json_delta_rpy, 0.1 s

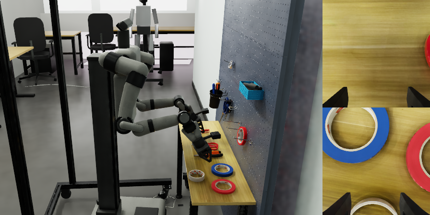R 477 -232 111, 48 14 -87, 27 -96 -1, 41. L 466 210 69, 62 6 -78, 9 -100 -1, 49. Base. Camera 360 -1696 907, -7 94 -34, 100 8 0

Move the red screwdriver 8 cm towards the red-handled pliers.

{"right": {"grip": 0.47}, "left": {"position": {"x": -4.7, "y": 17.2, "z": 4.4}, "rotation": {"roll": 0.5, "pitch": -0.8, "yaw": 2.1}, "grip": 0.56}}
